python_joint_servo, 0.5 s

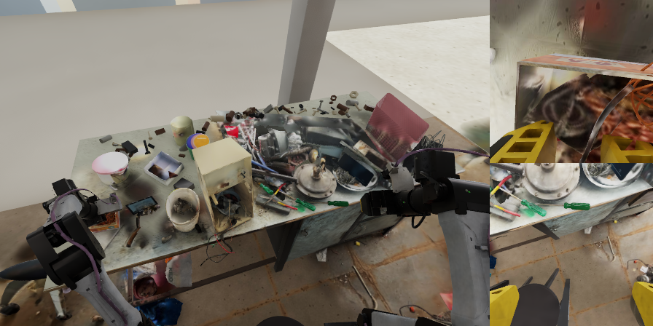R joints -12 76 97 -83 -5 -12, 273 -354 302, 47 -1 -88, 1 -100 1, 94. L joints 38 126 96 -39 12 102, 417 590 42, 41 5 -91, -83 -40 -39, 27. Camera -61 63 856, 67 -4 -74, -4 -100 2
right.servo_j([-0.217, 1.335, 1.694, -1.448, -0.093, -0.202])
right.gripper.move(0.094)
left.servo_j([0.659, 2.191, 1.671, -0.684, 0.213, 1.772])
left.gripper.move(0.027)

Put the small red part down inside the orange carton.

left.servo_j([0.666, 2.185, 1.671, -0.659, 0.214, 1.780])
left.gripper.move(0.023)
